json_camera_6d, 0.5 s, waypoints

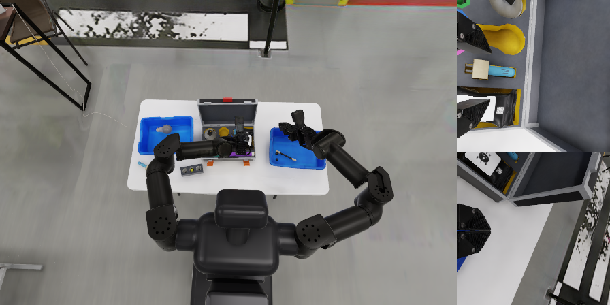R 283 -148 1238, -34 -37 87, 88 -45 15, 0. L 51 -94 1282, -3 -23 97, 100 -6 1, 61. Camera 1330, 0 -32 -95
{"right": {"position": [0.283, -0.148, 1.238], "rotation": [-0.338, -0.812, -0.476, 0.880, -0.452, 0.148], "gripper": 0.000}, "left": {"position": [0.051, -0.094, 1.282], "rotation": [-0.056, -0.971, -0.234, 0.998, -0.060, 0.013], "gripper": 0.061}}

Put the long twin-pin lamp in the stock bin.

{"right": {"position": [0.284, -0.147, 1.238], "rotation": [-0.338, -0.812, -0.476, 0.879, -0.453, 0.148], "gripper": 0.000}, "left": {"position": [-0.139, -0.049, 1.245], "rotation": [-0.363, -0.897, -0.254, 0.907, -0.402, 0.125], "gripper": 0.062}}
